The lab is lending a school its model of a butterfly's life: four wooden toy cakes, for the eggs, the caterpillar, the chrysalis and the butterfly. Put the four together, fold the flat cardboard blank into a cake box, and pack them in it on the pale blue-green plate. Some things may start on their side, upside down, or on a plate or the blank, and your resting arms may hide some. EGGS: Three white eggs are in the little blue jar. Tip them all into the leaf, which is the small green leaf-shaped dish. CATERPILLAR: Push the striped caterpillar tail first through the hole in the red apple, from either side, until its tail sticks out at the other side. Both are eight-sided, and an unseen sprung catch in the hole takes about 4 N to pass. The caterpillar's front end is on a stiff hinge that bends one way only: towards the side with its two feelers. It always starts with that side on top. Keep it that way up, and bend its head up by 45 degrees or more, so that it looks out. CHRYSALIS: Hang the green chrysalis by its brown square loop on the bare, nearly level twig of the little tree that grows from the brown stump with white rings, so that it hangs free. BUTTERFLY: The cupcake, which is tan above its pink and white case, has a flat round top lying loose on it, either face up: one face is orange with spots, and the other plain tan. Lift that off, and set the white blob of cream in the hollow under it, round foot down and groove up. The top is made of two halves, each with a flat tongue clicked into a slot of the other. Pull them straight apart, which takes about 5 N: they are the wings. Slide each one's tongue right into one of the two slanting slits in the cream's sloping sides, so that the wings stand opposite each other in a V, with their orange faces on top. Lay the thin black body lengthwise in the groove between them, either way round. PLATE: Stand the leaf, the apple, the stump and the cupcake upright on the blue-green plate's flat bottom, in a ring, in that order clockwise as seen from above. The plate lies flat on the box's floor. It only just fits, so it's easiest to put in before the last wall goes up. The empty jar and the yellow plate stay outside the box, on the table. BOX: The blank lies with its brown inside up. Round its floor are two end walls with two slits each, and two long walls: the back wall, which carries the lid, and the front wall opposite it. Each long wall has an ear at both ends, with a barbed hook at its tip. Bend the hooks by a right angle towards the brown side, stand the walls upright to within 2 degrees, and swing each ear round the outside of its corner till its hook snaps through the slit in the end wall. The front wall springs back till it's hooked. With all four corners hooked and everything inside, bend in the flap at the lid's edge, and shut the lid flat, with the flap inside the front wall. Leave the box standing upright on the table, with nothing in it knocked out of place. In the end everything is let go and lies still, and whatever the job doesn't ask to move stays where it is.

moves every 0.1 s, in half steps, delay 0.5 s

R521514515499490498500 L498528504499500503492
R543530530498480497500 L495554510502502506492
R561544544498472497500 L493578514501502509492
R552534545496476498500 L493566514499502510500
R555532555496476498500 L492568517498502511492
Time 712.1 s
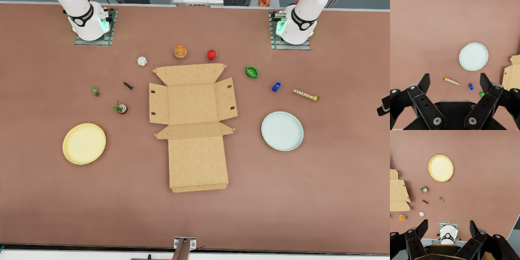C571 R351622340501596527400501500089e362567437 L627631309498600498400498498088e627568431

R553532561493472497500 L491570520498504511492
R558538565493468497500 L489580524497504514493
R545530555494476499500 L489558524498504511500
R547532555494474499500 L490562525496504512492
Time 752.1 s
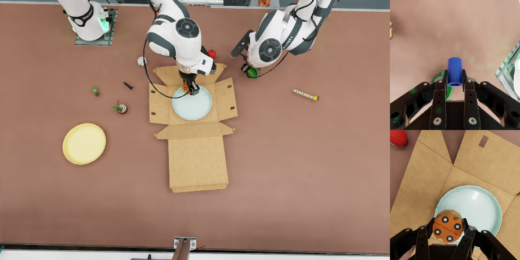C571 R492718377500600500546500411063e404587423 L563718414507585552563456564026e608568438

R510542489
R512526490
R514516489
R514512489
R514512489
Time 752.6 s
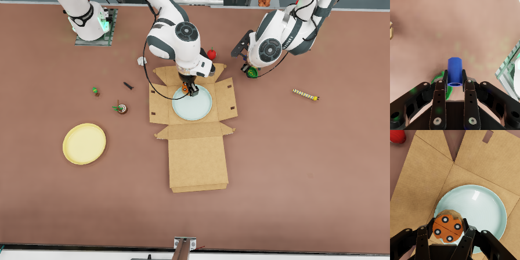C571 R491724377500600501547501412063e404589422 L563718414507585552563456564026e608568438

R512512490498502501514
R512512492498502501514
R508510495500504500514
R503506498500502500507
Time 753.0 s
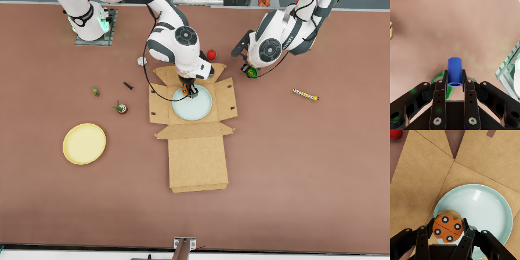C571 R491725377500600501547501412063e405590421 L563718414507585552563456564026e608568438

hold
hold
R498498501
R498496501
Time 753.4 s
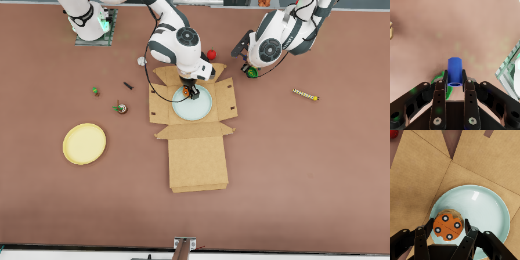C571 R492727376500600500547500412077e406591420 L563718414507585552563456564026e608568438

R498496501
R497498502
R497498502
R497472502
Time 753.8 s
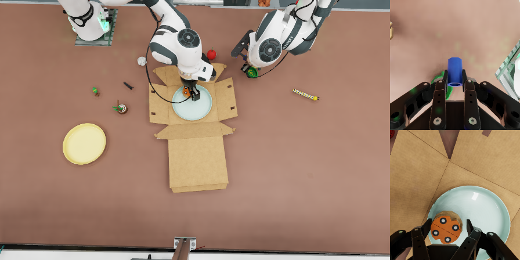C571 R493727375500600500546500411076e406591420 L563718414507585552563456564026e608568438

R497444502
R498414504506500491500
R495390508513500482500
R493390514519500471500
R482400516524498463500
R477420520526496459500
R480434520525496458500
R484458520518498469500
R489476519511498481500
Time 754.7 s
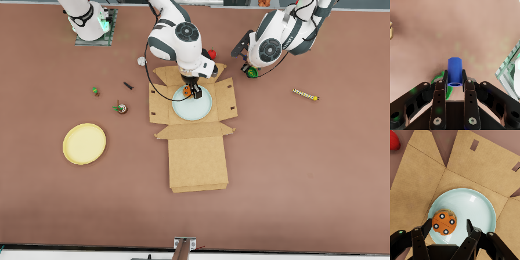C571 R496715374508600502545498411076e401587421 L563718414507585552563456564026e608568438

R494488520505498490500
R501492523505498492500
R501490521503498493500
R499490517503498493500
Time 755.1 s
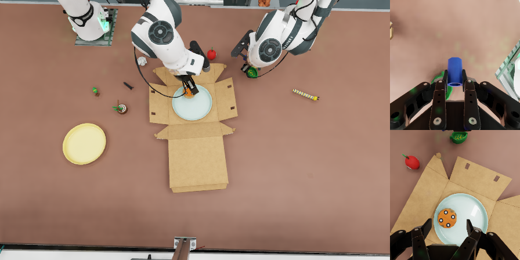C571 R494704374526596513545500411076e392582421 L563718414507585552563456564026e608568438

R495490510
R492492505
R494494502
R497496499
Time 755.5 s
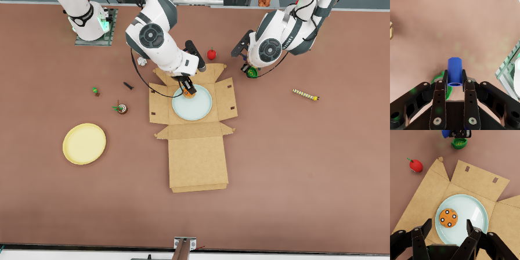C571 R494704375529595515545500411076e389581421 L563718414507585552563456564026e608568438

hold
hold
hold
hold
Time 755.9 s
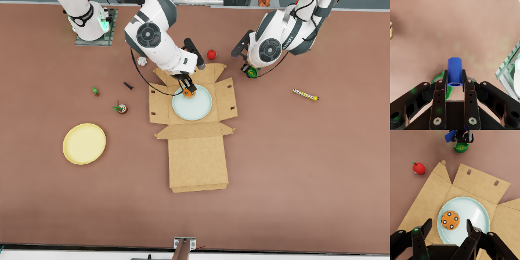C571 R493703376530594516546500411076e388580422 L563718414507585552563456564026e608568438

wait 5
R484506512503514505500 L501504497508500505490
R467510526504530509500 L501506494518500510490
R448514538504544514500 L500508493527500516490
R434512545505550518500 L499510491534498519490
R423508547504552521500 L495510489537496521490
R422504545502554522500 L491508489537496521490
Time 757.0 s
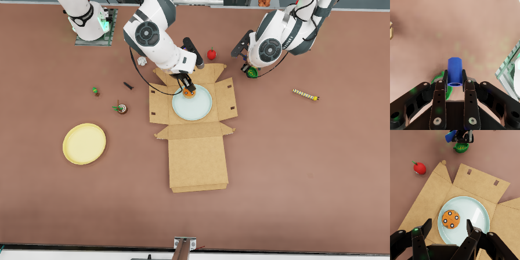C571 R493703376530594516545500411076e388579423 L563718414507585552563456564026e607568437

R424502544501554521500 L485506491537498521490
R425502543501554521500 L483504492535498521490
R425502543501554521500 L481502493532498520490
R425502543501554521500 L482500495529498519490
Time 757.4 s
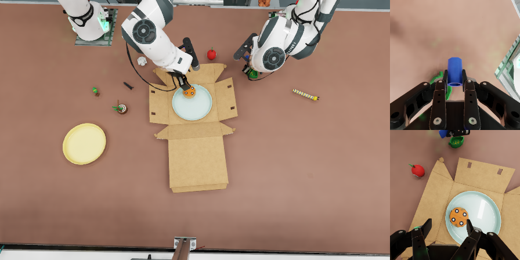C571 R485707383527595514522509403076e387576427 L565720414502578562567453558026e606571431

R428502544501554521500 L484498494526496519490
R430502543502554518500 L484496494526496519490
R430502543502554518500 L484494494525496517490
R430502543502554518500 L486492493526496519490
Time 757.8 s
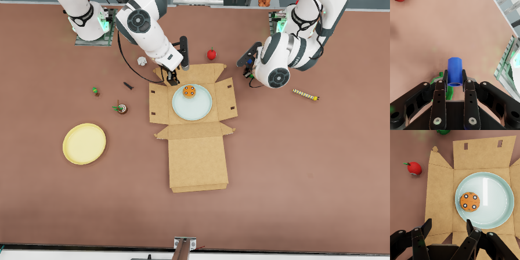C571 R477708389522597512499512401076e386572434 L565721414498570571570450551026e605575424

R430502543502552518495 L486492493526496519490
R433500543502552518495 L486492493526496519490
R434500542502552518495 L486492493526496519490
R434498545502554518500 L485492491526496519490
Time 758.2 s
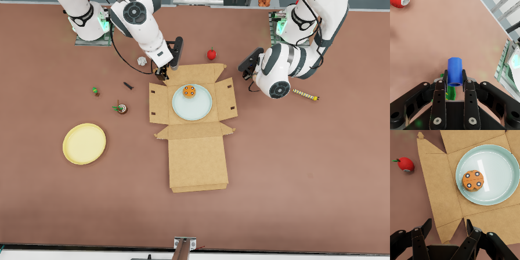C571 R466711397514598510469514406076e385569441 L565722414494562579573449546026e604579417

R434498545503554519500 L485490491526496519490
R432498546503554519500 L485490491526494519490
R432498546503552519500 L485488491526494519490
R432498546503552519500 L485488491525494520490
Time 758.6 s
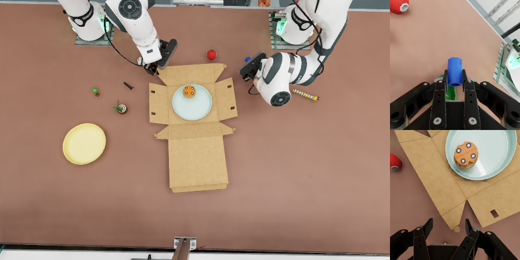C571 R457713404508599511445514418071e384566447 L565722414491553584576448541026e604584412

R432496546503552519500 L485488491525494520490
R433496548503552519500 L483488492525496520490
R433496548503552519500 L482486490526496519490
R433496548503552519500 L482486490526494519490
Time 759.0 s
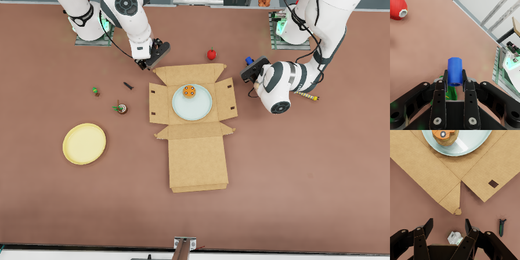C571 R449715409504599512427511433071e382565451 L566722414489545588578448536026e604588407

R452492533503536515500 L484486489527494520490
R472488520499522510500 L484486489526494522490
R489484509499512506500 L484488489521494518490
R496484505498506504500 L484488489514494515490
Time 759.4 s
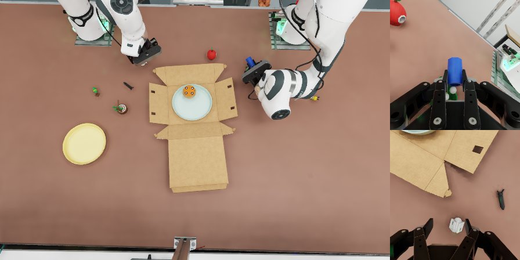C571 R438718417498599516410505457071e380564456 L566722414487535593580449531026e605593402

R499484506 L482486490510494512490
R499484506 L483484492509494511490
R498486504 L484482494508494509490
R497488499 L490486492505496508490
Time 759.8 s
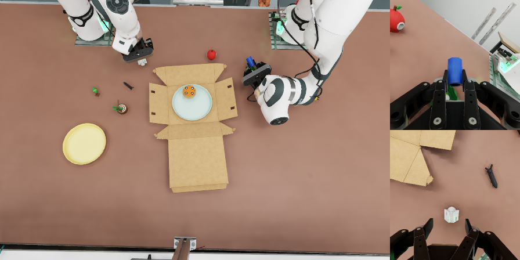C571 R434719420495598517405501467071e379563458 L566722414485527595583451527026e605597398

R496494498 L494482494489498498490
R496500498 L497474499475498487490
R497504499 L498468504462498477490
R498504501 L499462510450498470490
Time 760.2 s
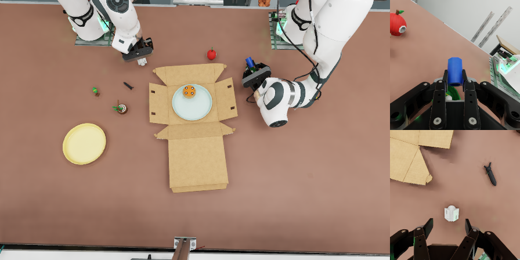C571 R434717420495598517405500469071e379563460 L564720413483523596584452526026e606599397

R500504500 L505460518444500465490
L509462525443500463490
L515468526443500463490
L521476525443500463490
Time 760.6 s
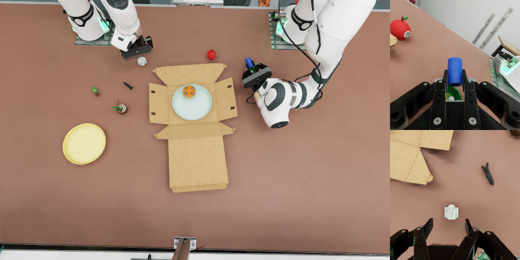C571 R434716420494599516405500469071e378563462 L563719411482528594583453530026e606596400

L526482519443502463490
L530486514443502463490
L530486509442502466490
L529486508442502466490
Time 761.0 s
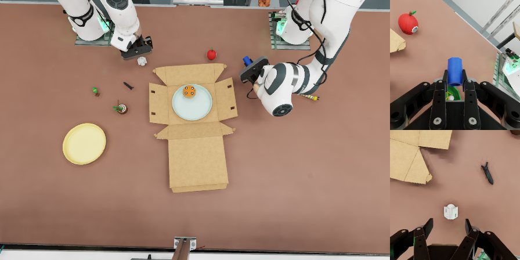C571 R433716420494599516405499469071e378563462 L560715411486551585576451542026e606583412

L528486506441502467490
L525484503441500467490
L526484500440500470490
L527482497441500471490
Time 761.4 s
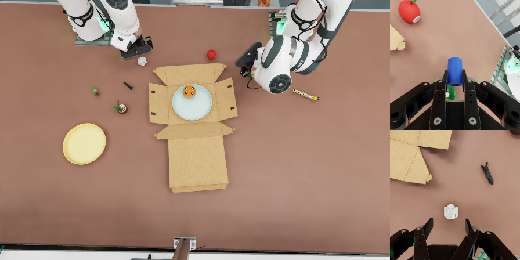C571 R433716420494599516405499469071e378563462 L560713412496571571569451553026e607573427

L535486485441498471490
L541488476441498471490
L558494458444496472490
R503502498 L570500446444494472490
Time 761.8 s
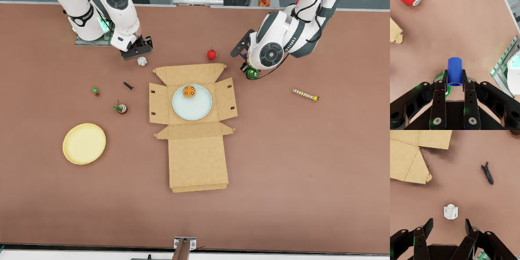C571 R433716420494599516405499469071e378563462 L561712412509585552562454564026e610567440

R502500496 L578502436445492474490
R502500496 L578504433445492474490
R503500498 L577502431446492475490
L574502431446494475490
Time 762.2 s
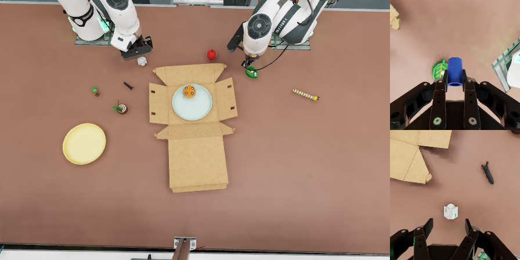C571 R433717421494598517405499469071e378563461 L567711408525593528554463575026e612565448

L571502433447494477490
L568506435447494477490
L566514436450494478490
L562520441454494477490
